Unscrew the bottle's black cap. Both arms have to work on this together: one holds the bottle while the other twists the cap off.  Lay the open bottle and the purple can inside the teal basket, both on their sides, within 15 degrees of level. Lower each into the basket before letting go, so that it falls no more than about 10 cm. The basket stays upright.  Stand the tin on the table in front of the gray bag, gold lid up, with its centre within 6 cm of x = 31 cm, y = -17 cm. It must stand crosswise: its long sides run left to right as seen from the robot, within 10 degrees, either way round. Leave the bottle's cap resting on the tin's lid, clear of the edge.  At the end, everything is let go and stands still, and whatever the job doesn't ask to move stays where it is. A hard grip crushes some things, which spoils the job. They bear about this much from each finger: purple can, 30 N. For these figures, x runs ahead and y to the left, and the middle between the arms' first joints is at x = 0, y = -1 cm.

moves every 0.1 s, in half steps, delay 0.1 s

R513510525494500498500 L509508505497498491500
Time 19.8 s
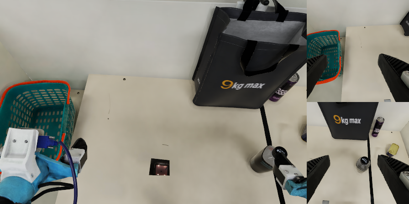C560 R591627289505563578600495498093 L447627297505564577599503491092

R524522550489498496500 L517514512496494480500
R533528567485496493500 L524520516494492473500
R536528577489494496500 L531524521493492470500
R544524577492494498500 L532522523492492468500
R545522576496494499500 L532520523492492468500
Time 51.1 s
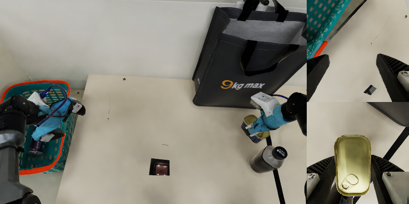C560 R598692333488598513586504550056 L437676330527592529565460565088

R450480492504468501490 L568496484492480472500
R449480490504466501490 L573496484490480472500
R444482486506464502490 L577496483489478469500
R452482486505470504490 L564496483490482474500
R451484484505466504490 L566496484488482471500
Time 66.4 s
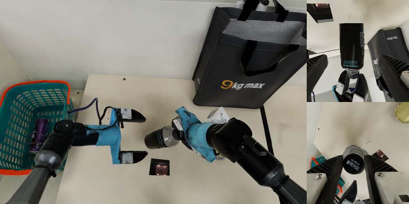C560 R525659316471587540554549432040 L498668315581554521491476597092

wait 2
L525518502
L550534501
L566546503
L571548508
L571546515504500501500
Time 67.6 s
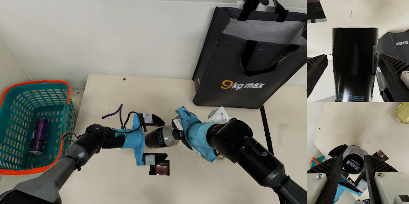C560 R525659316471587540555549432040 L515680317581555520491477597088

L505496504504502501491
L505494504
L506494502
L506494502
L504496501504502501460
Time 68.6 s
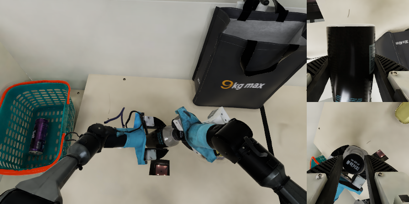C560 R525659316471587540555549432040 L516680318581555521491476597066

R497500501518474495490
R497500503525462493490
R495498503530456491490
R495498503530456491490
R495500503530456491490
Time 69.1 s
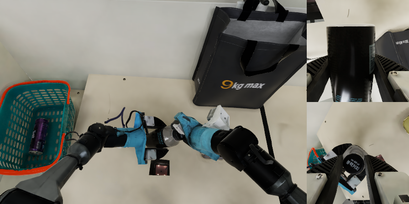C560 R525658316465581546570556455040 L516680318581555521492475597066

R495500503530458493490
R495498503530458493490
R495498503529458495490
R495498503528458492490
R495498503528458492490
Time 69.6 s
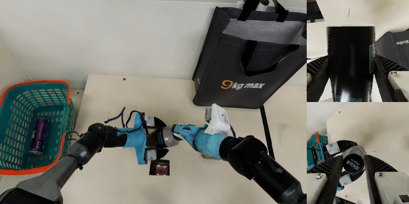C560 R524658316455574550581557487040 L516680318581555521492476597066

R495498503530458493490
R495498503529460495490
R493498502529460495490
R494498500529460495490
R494498500529458495490
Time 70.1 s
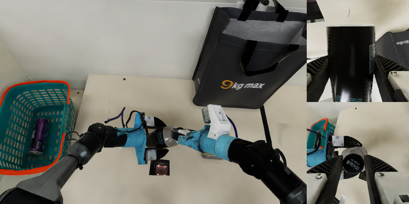C560 R524658316444567549582552524040 L516680318581555521492476597066

R494498500529458495490
R494498500529458495490
R494496498529458495490
R494496498527458494490
R494496498527458494490
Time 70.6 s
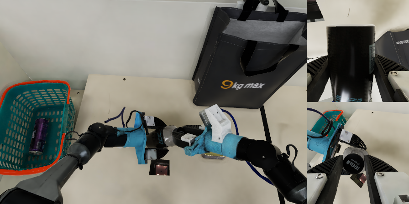C560 R523657315432559543570537561040 L516680318581555521492476597066

R494494498527458494490
R496494499527458496490
R496494499527458496490
R496494499527458496490
R497494497527458494490
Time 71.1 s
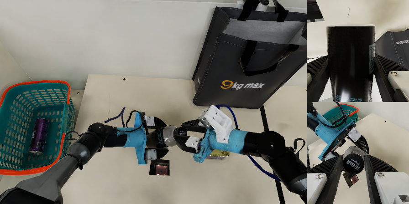C560 R524656315424555533551519584040 L516680318581555521492476597066

R494496498527456494490
R494498498527456494490
R503488499515470499490
R508480496506484502490
R511476497
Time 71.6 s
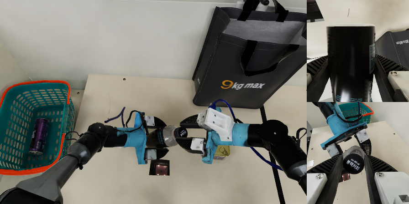C560 R524655314419554523529502596040 L516680318581555521492476597066

R511476499
R511476499
R511476499
R511476497
R509478492
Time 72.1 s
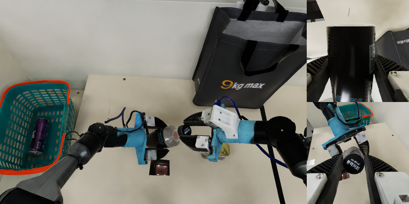C560 R527651315419554524529502596040 L516680318581555520493476597066

R505482491
R502486492
R500490494
R500492494
R498492493
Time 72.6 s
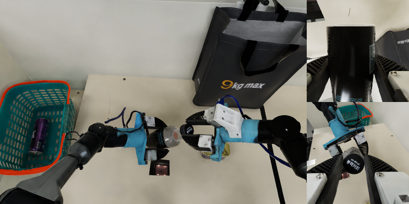C560 R528650315419554524529502596040 L516680318581555520493476597066

R498492493
R497494495
R499496497
hold
hold
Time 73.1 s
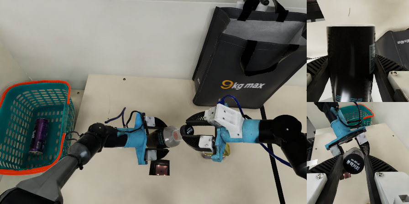C560 R528650314419554522528503596040 L516680318581555520493476597066

hold
R510514501501500492490 L468498507511504506490
R520532502501496484490 L439494514519508512490
R526542504502496480490 L427492516525510514490
R530552504501494477490 L423492511525514519490
R534558505500492475490 L422492508525518519490
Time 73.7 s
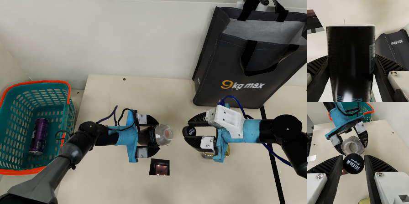C560 R531653314422559522527500596040 L506679320578558524497466594066

R534558505499492477490 L425492505524518518490
R537558503498490474490 L422490508525518521490
R539558502498490474490 L419486510526516523490
R537552502500490475490 L425486509524516523490
R541554503500490475490 L424488509523516526490
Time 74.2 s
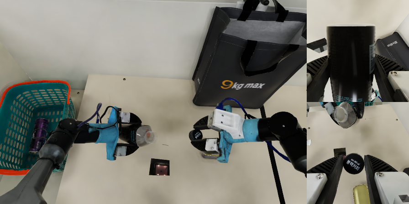C560 R537663314432571517522497597040 L489678322571565526511453588066

R544554502499490472490 L419488510524516529490
R541550503499490477490 L426488508521514526490
R544550502498490474490 L424488509523514526490
R548552501498488474490 L421486510522516528490
R542546499497490476490 L429486511519514527490
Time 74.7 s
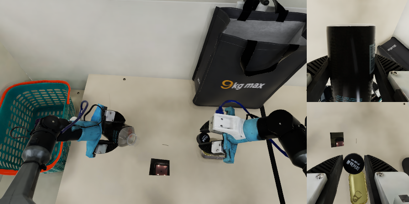C560 R545671315442581514516495599040 L473677323562573530526445580066

R549548499497490476490 L425484511520514530490
R551548498496488473490 L420484512519514531490
R547542498497490476490 L429484511519514527490
R545544498497490478490 L424482513518514529490
R545544498496490480490 L420482514517514533490
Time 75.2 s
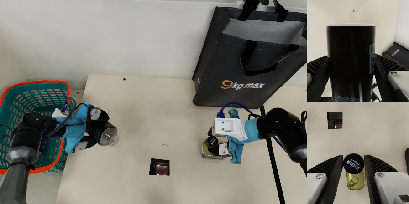C560 R554677314454588510510494599039 L459675325550580534542443571066

R538540500497490484490 L431482513515512530490
R530538499498492487490 L424482513515514532490
R524538497499494491490 L420480514515516532490
R518534497498496493490 L427480512514514530490
R516536497497498495490 L424484513511514531490
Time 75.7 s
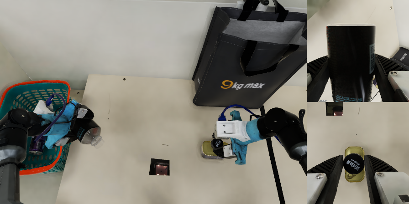C560 R558682314459591507506495600039 L444672327537585538559447561066

R515536501 L417486515510516533490
R513534500 L424488513507516530490
R513532500 L420492514505516531490
R511530497 L415494515504518533490
R509528497 L424496513503518528490
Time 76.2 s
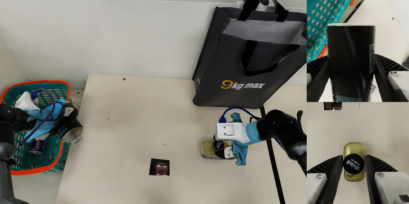C560 R560686314460591507506495600039 L429670329524589539574457552066

R507524498 L419500516501520530490
R505520497 L415506517498522531490
R503516499 L421508516499520529490
R503516499 L421518516496522526490
R503516499 L419528518494524525490
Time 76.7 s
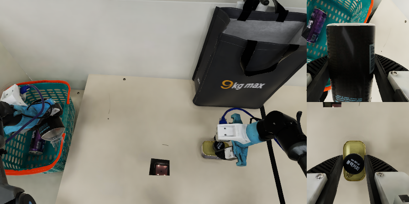C560 R561687314460592507506495600039 L416671332513592537586470542066

R503516499 L420530520493524523490
R503512499 L426542520489524520490
R501508498 L430552521488524517490
L437556519489522515490
L445564520488520511490
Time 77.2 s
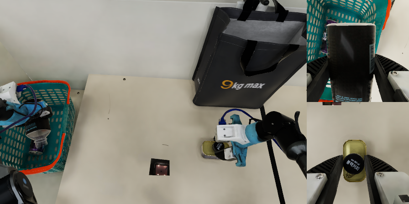C560 R561688314461592506506496600039 L401681335508596528594484528066

L450568524489520509490
L454568525491518510490
L460572525489516507490
L465576524490516505490
L469574526490514505490
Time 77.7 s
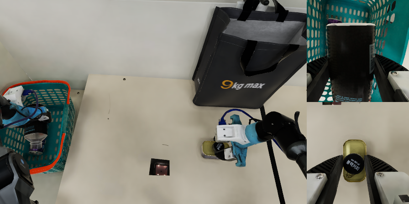C560 R561689314461592506506496600039 L395694338509598519597488519066

L476576524492512504490
L479580525492512504490
L482576524492512504490
L488576523492512504490
L495572523493510502490
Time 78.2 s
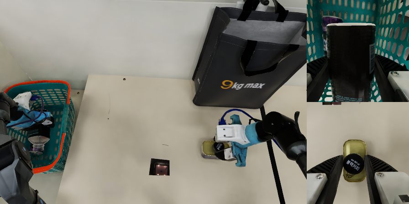C560 R561689314461592506506496600039 L392713341511599509598488514066

L497564522495510503490
L498554520497508503490
L496542518497508503490
L497532516499508504490
L497526516499506504490
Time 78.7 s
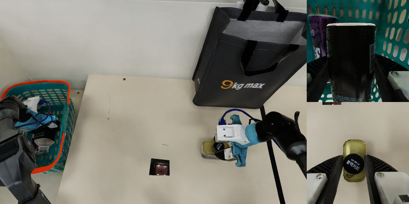C560 R561689314461592506506496600039 L392723342512599505599487512066

L498522514499506504490
L498520514501506504490
L496518511501506503490
L496518511
L499520510499506502490
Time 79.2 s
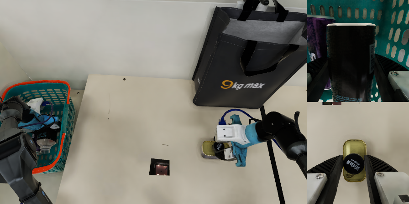C560 R561689314461592506506496600039 L393728343512599503599488510066

L498514512
L496508511
L498506508
L498504508
L498502508
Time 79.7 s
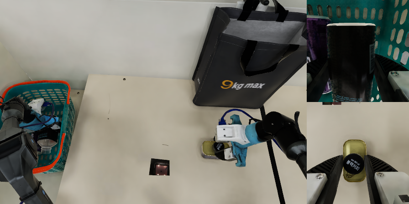C560 R561689314461592506506496600039 L393730343512599503599487510065

L498502508
L498502506
L499502504
hold
hold
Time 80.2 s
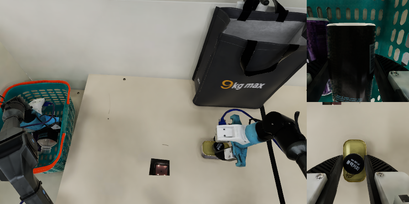C560 R561689314461592506506496600039 L392730344512599503599488508065

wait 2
R499510502492498498490
R499520504485498495490
R500518506489500496490
R499510502492500498490
R497502501
